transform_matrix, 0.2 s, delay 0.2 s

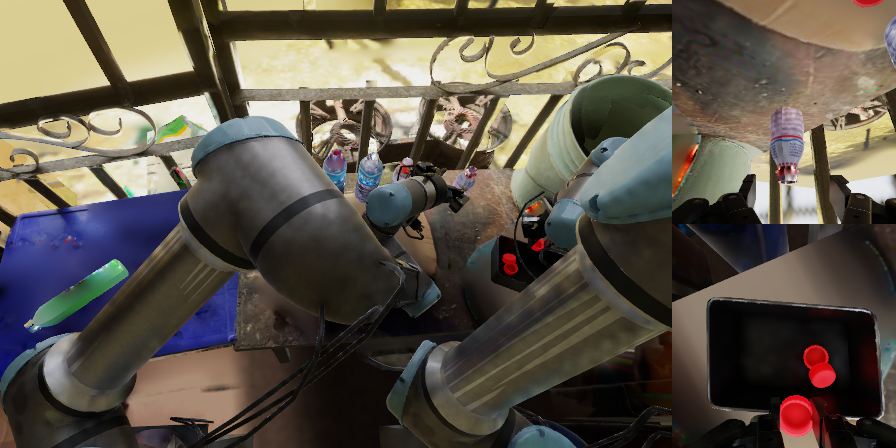R 417 -512 99, -3 -9 -100, 31 95 -10, 28. L 575 -334 118, 52 -68 -52, 79 61 0, 64. Camera 78 8 867, 46 -6 -89, -4 -100 5
right matrix: -0.950 0.311 -0.034 0.417 0.313 0.945 -0.092 -0.512 0.003 -0.098 -0.995 0.099; gripper: 0.028
left matrix: -0.315 0.794 0.520 0.575 0.417 0.607 -0.676 -0.334 -0.853 0.004 -0.522 0.118; gripper: 0.064

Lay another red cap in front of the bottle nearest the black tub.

right matrix: -0.990 0.138 -0.004 0.519 0.138 0.990 -0.012 -0.419 0.002 -0.012 -1.000 0.096; gripper: 0.000
left matrix: -0.403 0.790 0.462 0.510 0.520 0.613 -0.595 -0.236 -0.753 0.001 -0.658 0.243; gripper: 0.063
